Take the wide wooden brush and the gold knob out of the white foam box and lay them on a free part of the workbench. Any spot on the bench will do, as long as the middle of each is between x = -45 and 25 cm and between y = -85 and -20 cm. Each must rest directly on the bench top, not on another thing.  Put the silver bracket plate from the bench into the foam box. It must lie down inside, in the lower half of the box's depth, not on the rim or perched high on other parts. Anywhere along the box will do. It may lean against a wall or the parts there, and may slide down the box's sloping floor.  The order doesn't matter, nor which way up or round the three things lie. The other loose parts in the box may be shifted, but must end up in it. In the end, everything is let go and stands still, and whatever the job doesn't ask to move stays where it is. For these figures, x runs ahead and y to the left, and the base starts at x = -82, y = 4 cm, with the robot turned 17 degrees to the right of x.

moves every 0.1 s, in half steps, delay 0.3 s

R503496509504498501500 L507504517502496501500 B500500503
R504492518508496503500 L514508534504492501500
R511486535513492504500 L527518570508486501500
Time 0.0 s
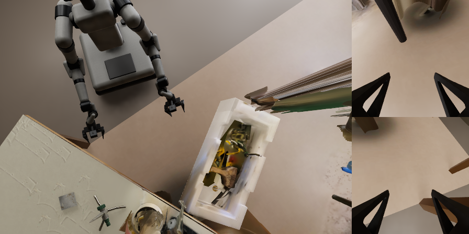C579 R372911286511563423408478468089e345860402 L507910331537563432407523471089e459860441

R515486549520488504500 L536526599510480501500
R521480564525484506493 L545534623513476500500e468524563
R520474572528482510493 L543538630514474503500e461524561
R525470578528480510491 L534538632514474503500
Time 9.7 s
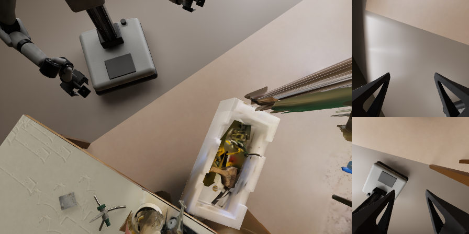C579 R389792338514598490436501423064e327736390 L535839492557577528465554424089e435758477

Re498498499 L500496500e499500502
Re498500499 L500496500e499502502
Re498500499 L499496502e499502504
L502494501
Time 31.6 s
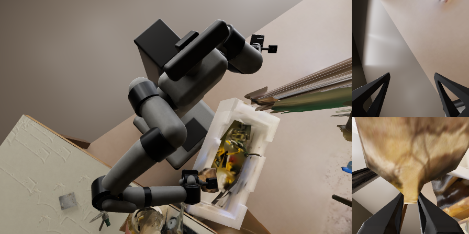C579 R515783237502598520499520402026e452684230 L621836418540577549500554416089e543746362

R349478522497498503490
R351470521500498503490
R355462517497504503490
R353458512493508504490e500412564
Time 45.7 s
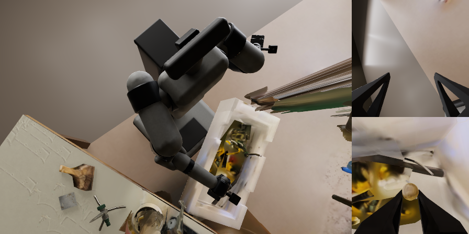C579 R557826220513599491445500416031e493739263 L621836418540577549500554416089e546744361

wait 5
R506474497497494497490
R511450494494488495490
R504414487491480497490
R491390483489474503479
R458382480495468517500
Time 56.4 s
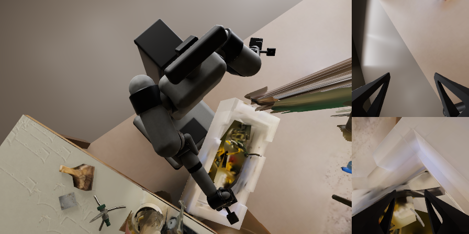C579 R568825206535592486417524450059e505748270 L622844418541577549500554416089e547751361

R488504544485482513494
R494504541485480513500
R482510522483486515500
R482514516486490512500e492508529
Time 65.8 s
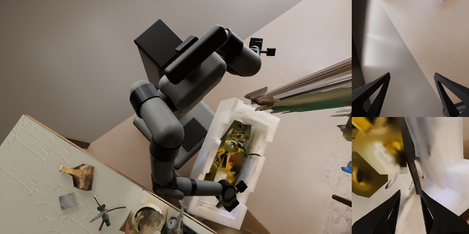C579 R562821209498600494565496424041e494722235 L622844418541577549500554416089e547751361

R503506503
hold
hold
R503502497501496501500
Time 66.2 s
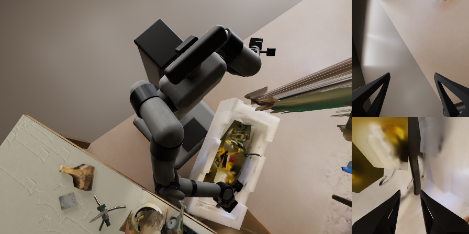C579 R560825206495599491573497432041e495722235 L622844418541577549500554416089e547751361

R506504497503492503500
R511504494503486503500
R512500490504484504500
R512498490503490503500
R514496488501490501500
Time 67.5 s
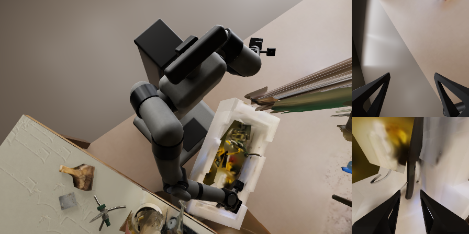C579 R565826205493600495586504449041e503720236 L622844418541577549500554416089e547751361

R500498494
hold
hold
hold
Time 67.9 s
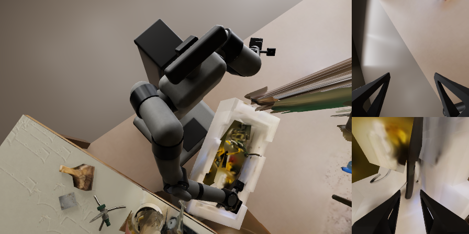C579 R565826205492600495586504449041e503720236 L622844418541577549500554416089e547751361

hold
R500508500e497508500 L500508500e500508500
R500514500e497514500 L500512500e500514500
R500520503e499518499 L501518499e499520499
R496528510e497522500 L506518497e500522500
R496526507e497522497 L501518499e497524500
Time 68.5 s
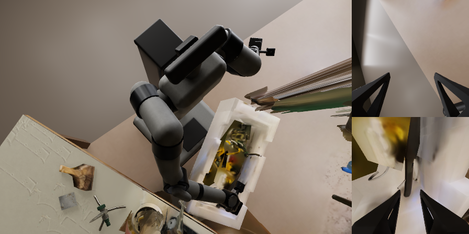C579 R565825203493600494586503448041e503720236 L621845418540577549500554416089e547752361

R497526506e497522497 L506520497e499524499
R497524503e497522500 L497524497e500522500
R499520501e497518497 L497520500e497522500
R497524506e497520497 L506518497e499524499
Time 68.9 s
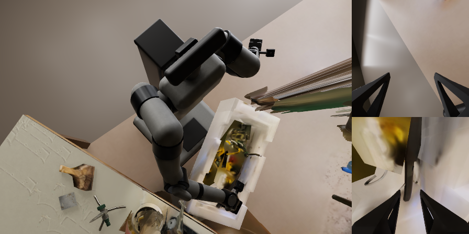C579 R565829204492600495586504449041e503723236 L622847418541577549500554416089e547755361

R499522504e497520497 L504518498e500524500
R497526506e497522500 L504520496e500524500
R497518503e497516497 L503516497e499518499
R497516503e499514499 L503512497e500516500
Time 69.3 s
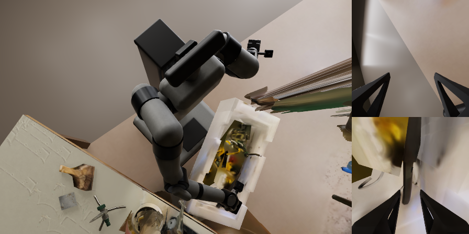C579 R565831204492600495586504449041e503726236 L621851418540577549500554416089e547757361

R497514503e497510500 L503510497e500512500
R499510501e497510497 L500510500e499512499
R499512504e497510500 L501510499e500512500
R497512503e497508500 L503508497e500510500
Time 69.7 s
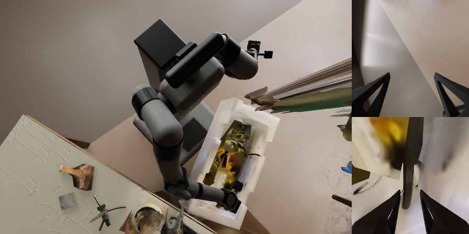C579 R565834204492600495586504449041e503728236 L622853418541577549500554416089e547760361

R499510501e499508499 L500508500e499510499
R497512506e497510497 L506506497e499512499
R497514506e496510499 L507508496e500512500
R497512503e497510500 L503508497e500510500
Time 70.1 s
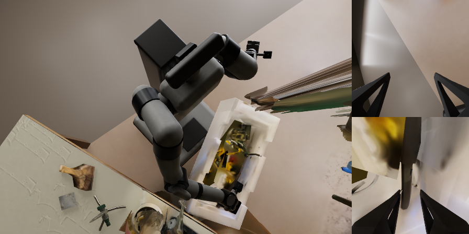C579 R565834203493600494586503449041e503729236 L621854418540577549500554416089e547761361

R499510501e497508497 L501508499e499510499
R499512507e497510497 L506506497e499512499
R497514506e499510499 L507508496e500512500
R499512504e499510499 L504508496e500510500
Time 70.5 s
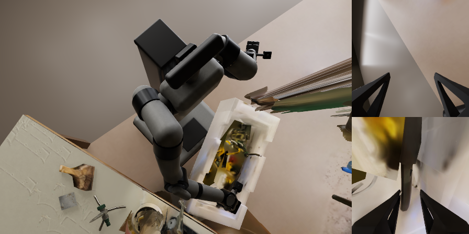C579 R565835203492600494586503449041e503730236 L621855418540577549500554416089e547761361

R500510503e499508499 L501508499e499510499
R500500500 L500500500
R500500500
R500498494 L493504502
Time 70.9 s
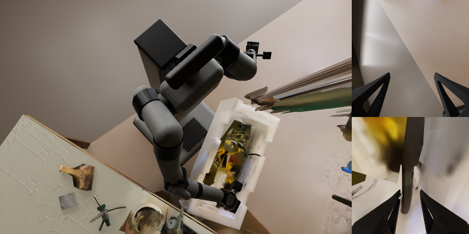C579 R565836203492600495586504449040e503731236 L621856418540577549500554416089e547762361

R498500496 L490508502
L494506500
L497504500e510494498
L497504500e510494498
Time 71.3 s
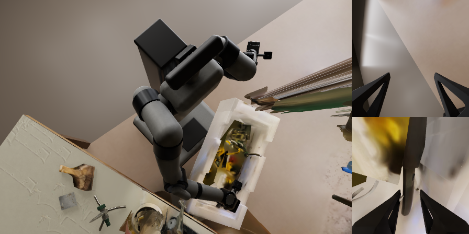C579 R565837204492600495586504449040e503731235 L622855418541576549500554416089e546763361

hold
R504498501 L510496495
L508496497
L506498497
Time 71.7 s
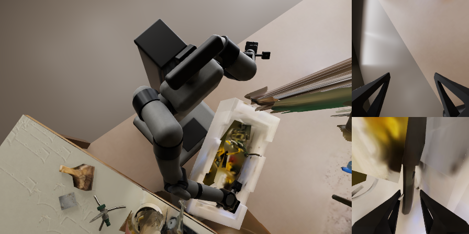C579 R564836203492600495585505448040e503731235 L619857419539577550500554416089e546763361

hold
hold
hold
hold
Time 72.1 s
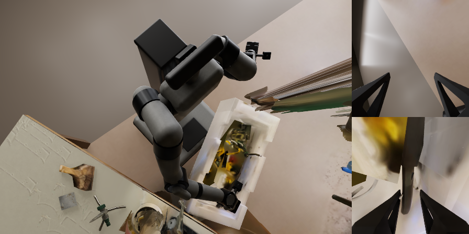C579 R565836204492600495586504449040e503731236 L621857418540577549500554416089e546763361

hold
R496498502
R493498504
R490504505
R493510504
R493512504
R494512503
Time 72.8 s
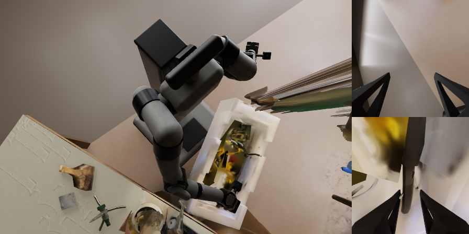C579 R565836204492600495586504449040e503731235 L621857418541577549500554416089e546763361

R500506503500500500494
R500502503500500500494
R500500503500500500488
R500500503500500500488
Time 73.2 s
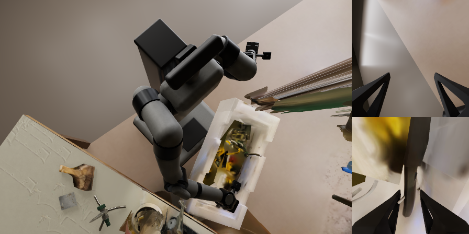C579 R564838204492600495586504449039e503732236 L621857418540577549500554416089e546763361

R499500501500500500488
R499500501500500500488
R499500501500500500488
R497500503500500500494
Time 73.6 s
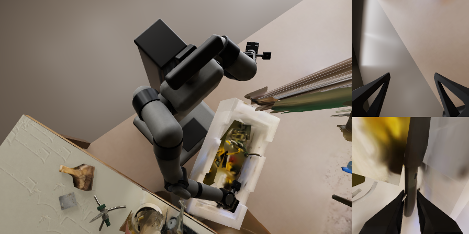C579 R564838204492600495586504449024e503732236 L621857418540577549500554416089e546763361

R497500503501500501494
R497502503501500501494
R497500503501500501504
hold
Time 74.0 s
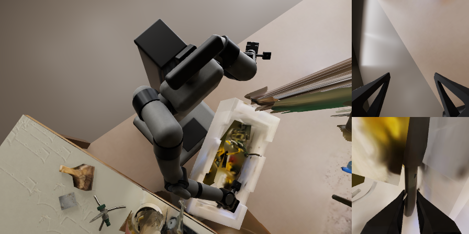C579 R564838204492600494586504449022e503732236 L621857418540577549500554416089e546763361

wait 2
R496496504500504500500
R490494507499506501500
R486494512500508503500
R488494510500506503500
R485494510502506504500
R485494510502508504500
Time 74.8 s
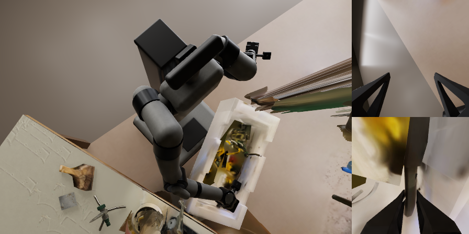C579 R564838204492599494585503447022e502732236 L621857418540577549500554416089e546763361

R483494512500510506500
R485496510502506504500
R485496513502506504500
R482494513502508504500
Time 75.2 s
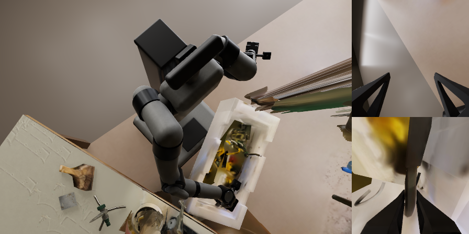C579 R562836206491599493582504443022e500732235 L621857418540577549500554416089e546763361

R482494516502508504500
R483498515502506504500
R485498516503506506500
R482498519503508506500
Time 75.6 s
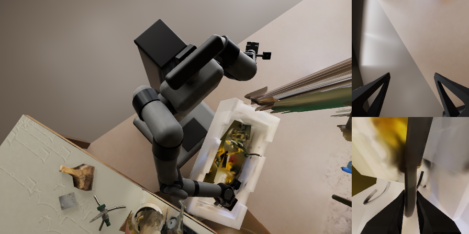C579 R561835207490599493579504439022e498731235 L621857418540577549500554416089e546763361

R479498522503510506500
R482500519503506506500
R484500520503506506500
R481500523503508506500
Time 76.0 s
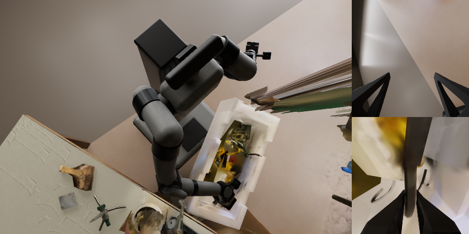C579 R559834208488599492577504436022e497731234 L621857418540577549500554416089e546763361

R480500527504510504500
R484502523506506506500
R484504523506506506500
R482502527504508507500
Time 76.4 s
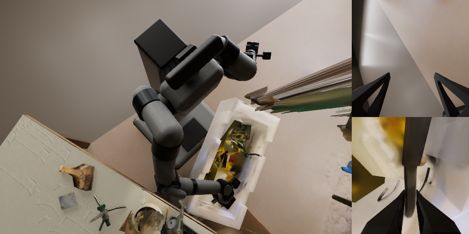C579 R557833209487599491573504432022e496731234 L621857418540577549500554416089e546763361

R480502530504510507500
R481502532506510506500
R481502532506510506500
R483502533506508506500
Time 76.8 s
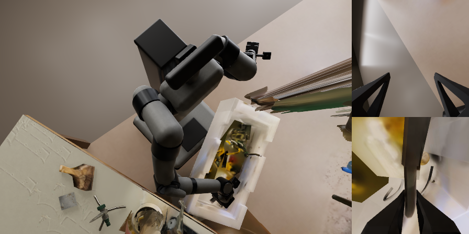C579 R556833210485599492570504429021e495731234 L621857418540577549500554416089e546763361

R483502533506508506500
R483502536506508506500
R485500536506508506500
R488502533507506504500
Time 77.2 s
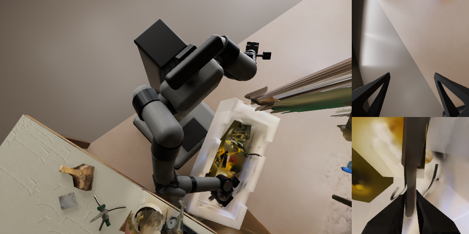C579 R554832212483598492565505424021e494732235 L621857418540577549500554416089e546763361

R487502531507506504500
R487502534507508504500
R487502537506508506500
R491502533507504504500
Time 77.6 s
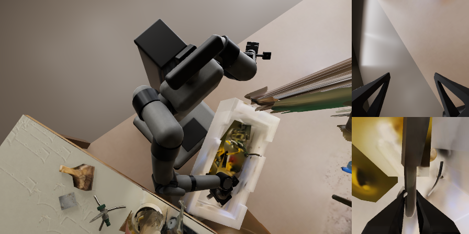C579 R552832214482598492561505421021e494732235 L621857418540577549500554416089e546763361

R491502533507504504504
R491500536507508504500
R491500538507510504500
R491500538507508504500
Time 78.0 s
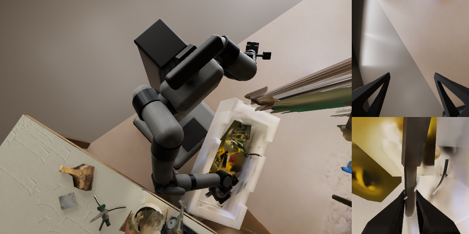C579 R551831216480598492557505418021e493733235 L621857418540577549500554416089e546763361

R491500541507508504500
R493500543507508504500
R493500543507508504500
R494500541507508504500
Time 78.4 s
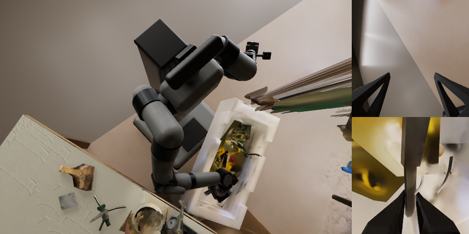C579 R549831218478597493552506415021e493733235 L621857418540577549500554416089e546763361

R495500543509508503500
R497500544507508501500
R498500542507508501500
R498500542507508501500
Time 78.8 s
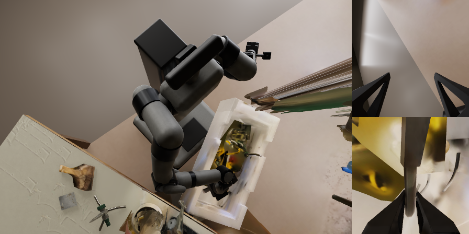C579 R547830221476597494546506412021e493734236 L621857418540577549500554416089e546763361

R501504537507504501500
R504506531507500501500
R504506528508498500500
R504506528508498500500
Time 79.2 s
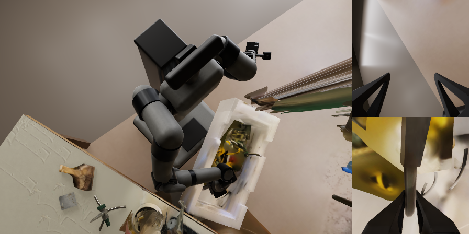C579 R546830223475597495541506409021e493735237 L621857418541577549499554416089e546763361

R504504528508498500500
R504504528508498500500
R504504528508498500500
R504504528508498500500
R505504530508498500500
R505504530508498500500
R502502516503500500500
R499500501500502500500
R497502503
R499504507
R500502508503500500518
R500502508503500500518
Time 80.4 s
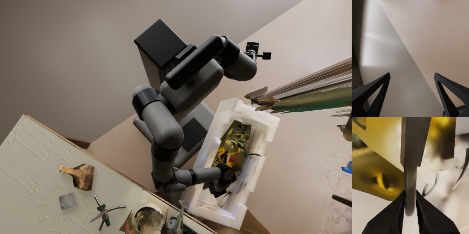C579 R546830223474597495540506409021e493735237 L621857418541577549499554416089e546763361

R503498506503500500513
R504496501
R503496500
R503496497
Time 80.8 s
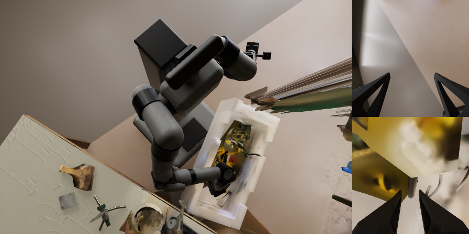C579 R545831224474597496540507409036e493736237 L621857418541577549499554416089e546763361

R501496499
R507482498
R511470500
R514462497
R517458494
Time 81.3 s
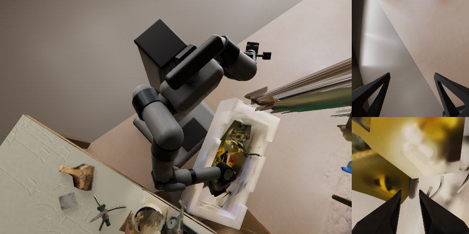C579 R546831225474597497540508409037e493736237 L621857418541577549499554416089e546763361

R513466493501498499500
R512474490503494497500
R512480484507486493505
R516480483511478488505
